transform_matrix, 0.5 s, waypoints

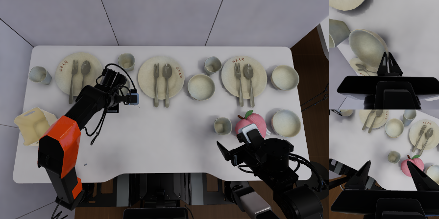R 213 -231 211, 60 29 -74, 43 -90 -1, 93. L 381 181 41, 27 0 -96, -96 -1 -27, 6. Camera 152 -2 850, 23 -2 -97, 1 -100 2
right matrix: 0.673 0.429 0.602 0.213 0.315 -0.903 0.292 -0.231 0.669 -0.007 -0.743 0.211; gripper: 0.093
left matrix: 0.014 -0.962 0.273 0.381 -1.000 -0.014 0.003 0.181 0.000 -0.273 -0.962 0.041; gripper: 0.006

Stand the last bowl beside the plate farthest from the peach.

right matrix: 0.673 0.430 0.602 0.213 0.316 -0.903 0.293 -0.231 0.669 -0.007 -0.743 0.211; gripper: 0.094
left matrix: 0.014 -0.956 0.293 0.387 -1.000 -0.016 -0.002 0.181 0.007 -0.293 -0.956 0.033; gripper: 0.000
